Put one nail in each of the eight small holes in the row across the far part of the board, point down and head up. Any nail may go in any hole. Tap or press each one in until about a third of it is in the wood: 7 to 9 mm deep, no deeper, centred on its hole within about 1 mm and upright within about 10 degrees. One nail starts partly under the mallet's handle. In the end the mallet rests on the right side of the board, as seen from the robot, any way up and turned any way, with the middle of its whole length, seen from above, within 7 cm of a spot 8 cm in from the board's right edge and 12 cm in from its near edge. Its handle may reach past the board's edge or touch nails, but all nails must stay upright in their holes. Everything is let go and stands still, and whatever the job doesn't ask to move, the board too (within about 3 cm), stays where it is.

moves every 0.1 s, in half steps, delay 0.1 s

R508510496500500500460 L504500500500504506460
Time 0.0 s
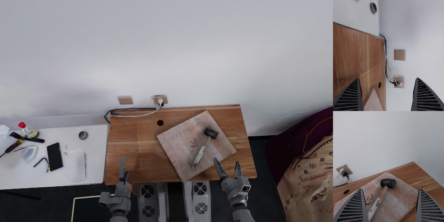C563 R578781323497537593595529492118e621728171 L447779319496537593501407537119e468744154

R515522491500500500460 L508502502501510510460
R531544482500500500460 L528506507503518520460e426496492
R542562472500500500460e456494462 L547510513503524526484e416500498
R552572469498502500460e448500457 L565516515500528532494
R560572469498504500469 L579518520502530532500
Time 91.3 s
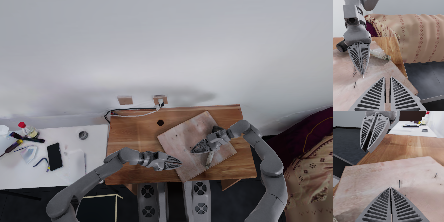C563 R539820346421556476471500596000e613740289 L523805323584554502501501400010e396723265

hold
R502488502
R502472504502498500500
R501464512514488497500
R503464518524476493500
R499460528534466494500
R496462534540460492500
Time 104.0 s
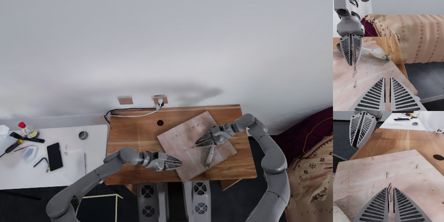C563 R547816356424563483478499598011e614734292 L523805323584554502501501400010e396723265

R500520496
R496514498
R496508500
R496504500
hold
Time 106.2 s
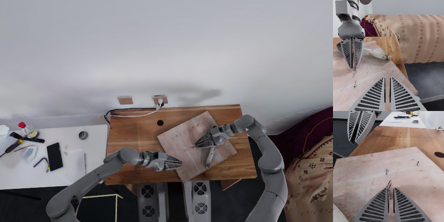C563 R546819356425564484478499598011e612736292 L523805323584554502501501400010e396723265

hold
hold
hold
R500504498
hold
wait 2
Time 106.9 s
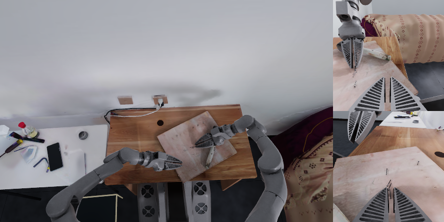C563 R547820356425564483478499598011e612736292 L523805323584554502501501400010e396723265

hold
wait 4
R500502498498502500488
R500502498498502500488
hold
hold
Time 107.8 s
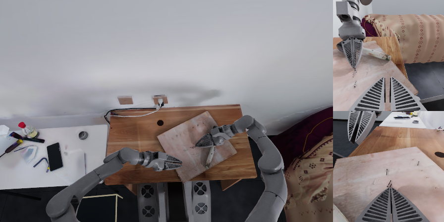C563 R546820356424563483478499598000e613736292 L523805323584554502501501400010e396723265

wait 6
R502488502
R502474504
R499466510512488497500
R499466514524476493500
R493464520536466492500
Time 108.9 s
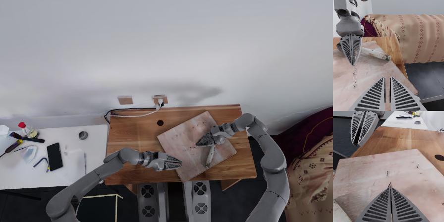C563 R547815356427566482473496596000e614732293 L523805323584554502501501400010e396723265

R489466521543462490500
R485466523542460492500
R485468525542458492500
R487476527545458490500
R487478525545458490500
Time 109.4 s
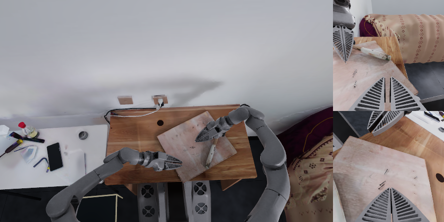C563 R545810361438577484444471578000e611725297 L523805323584554502501501400010e396723265

R485478523543458490500
R485480523543458490500
R483482523542456492500
R481478523542456492500
R483484521542458492500
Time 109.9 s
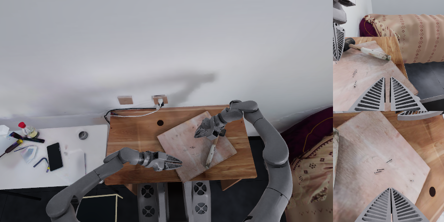C563 R543808368452588497416455530000e610716300 L523805323584554502501501400010e396723265

R483486525542460492500
R485490527542462492500
R483492527542460492500
R485494525542460492500
R483496523542460492500
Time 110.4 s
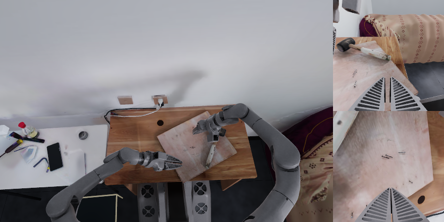C563 R541807373459590514410462479000e615712298 L523805323584554502501501400010e396723265

R483500523542460492500
R483502521540460494500
R483504517536464494500
R485508515532468496500
R487514509526474495500
